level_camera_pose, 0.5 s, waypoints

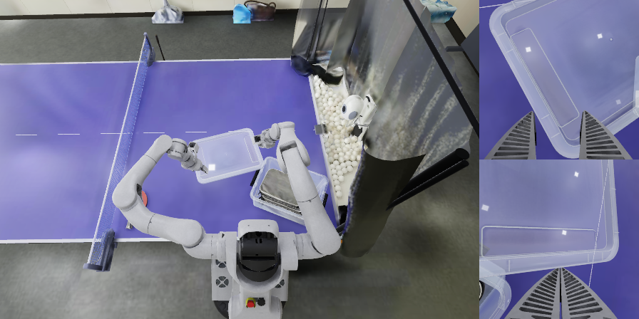R 101 1291 795, -24 91 33, -21 -38 90, 0. L -243 1278 613, 14 98 14, 97 -10 -23, 74. Camera 1517, -1 88 47, 100 2 0
R525823449476591533479462590000 L439819403514598514597490477074

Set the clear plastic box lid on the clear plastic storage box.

R536820438483593532483465592000 L451817401518597514594487469072
